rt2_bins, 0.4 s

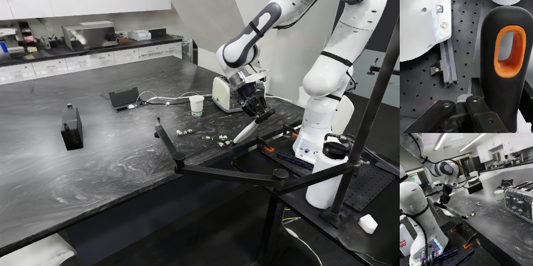R 166 -145 212, -12 68 -72, 99 16 -1, 34. Camera 941 449 710, -51 -69 -52, -80 60 0

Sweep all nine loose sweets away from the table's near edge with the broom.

0 133 105 104 118 127 128 254
